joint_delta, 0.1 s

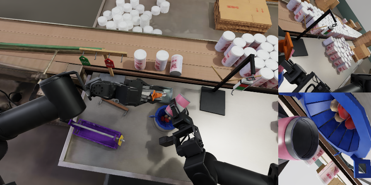R joints -34 -48 88 -117 104 46 50, 436 -105 117, 93 15 -32, 9 77 63, 63. L joints -47 60 -53 -131 28 18 -34, 384 5 299, 20 -89 -41, -86 4 -50, 18. Camera 156 37 785, 42 6 -90, 14 -99 0

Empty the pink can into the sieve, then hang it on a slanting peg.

R478457464437300475431459 L675605518457360271619482
